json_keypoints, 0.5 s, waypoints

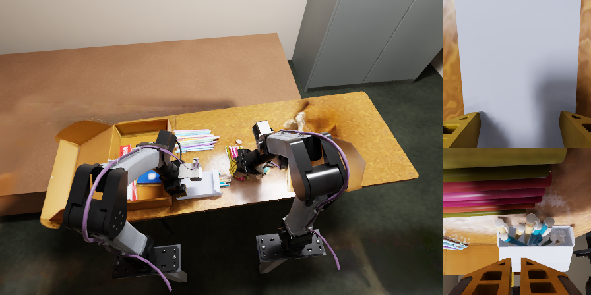R 269 -75 53, 0 71 -71, -100 0 0, 3. L 246 105 41, -1 -31 -95, -100 1 0, 60. Camera -128 -14 854, 53 -3 -85, -10 -99 -2
{"right": {"points": [268.6, -160.1, 137.6, 280.1, -75.4, 52.5, 257.0, -75.4, 52.5]}, "left": {"points": [246.4, 142.3, 155.0, 205.6, 104.9, 41.2, 285.5, 104.2, 40.9]}}

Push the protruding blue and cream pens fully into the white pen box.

{"right": {"points": [234.6, -103.8, 157.7, 240.2, -55.8, 47.5, 220.3, -57.4, 47.6]}, "left": {"points": [244.5, 143.7, 151.9, 202.8, 107.1, 38.1, 283.2, 107.2, 37.0]}}
